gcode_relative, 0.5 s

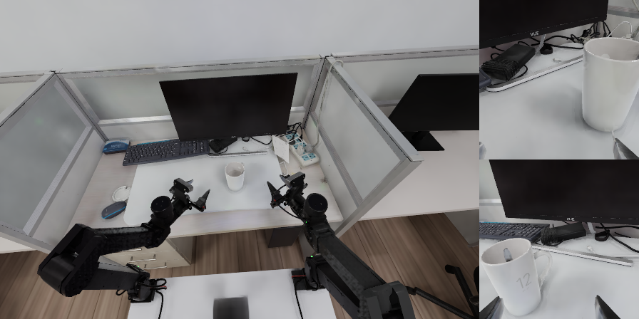R 300 -195 162, 86 51 -3, 50 -85 -15, 63. L 329 106 106, 80 -59 -13, -59 -81 4, 88. Camera -104 -45 798, 63 -2 -77, -6 -100 -2

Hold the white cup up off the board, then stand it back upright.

T1 G91 G1 X10.4 Y22.2 Z0.5 A-0.3 B-1.1 C6.3 S52.3
T2 G91 G1 X5.8 Y-44.4 Z-21.9 A0.2 B-0.8 C-5.6 S87.8
